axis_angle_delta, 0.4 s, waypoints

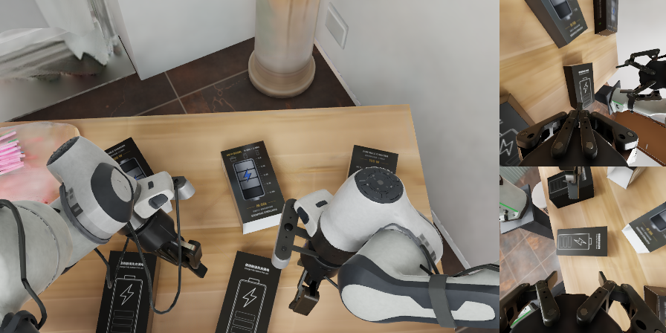R 296 -104 143, -13 27 -95, 95 -23 -19, 87. L 330 79 147, -33 -58 -74, -28 -69 67, 0. Camera -31 -9 1274, 46 -1 -89, -2 -100 0

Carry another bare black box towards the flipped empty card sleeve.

right position: -1.1 0.9 -3.2; rotation: 0.24 -0.22 -0.94 1.5; gripper: 8.8
left position: -0.6 -0.1 -3.7; rotation: -0.08 -0.52 -0.85 14.7; gripper: 0.0
